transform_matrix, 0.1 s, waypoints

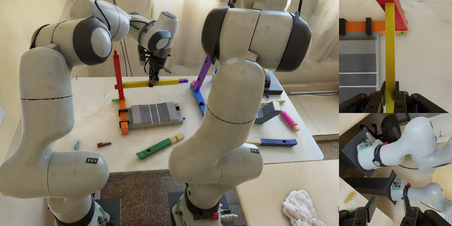R 290 -317 368, -70 52 -48, -31 38 87, 49. L 583 -74 136, -1 20 -98, 100 6 0, 15. Camera -317 -1 922, 66 -13 -74, -12 -99 7
right matrix: -0.641 -0.309 -0.702 0.290 -0.760 0.384 0.525 -0.317 0.107 0.870 -0.481 0.368; gripper: 0.049
left matrix: -0.059 0.998 -0.012 0.583 0.977 0.060 0.205 -0.074 0.205 0.000 -0.979 0.136; gripper: 0.015

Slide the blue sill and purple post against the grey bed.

right matrix: -0.640 -0.305 -0.706 0.290 -0.760 0.384 0.524 -0.318 0.111 0.872 -0.477 0.368
left matrix: -0.055 0.998 0.002 0.582 0.977 0.054 0.208 -0.075 0.207 0.013 -0.978 0.135; gripper: 0.000
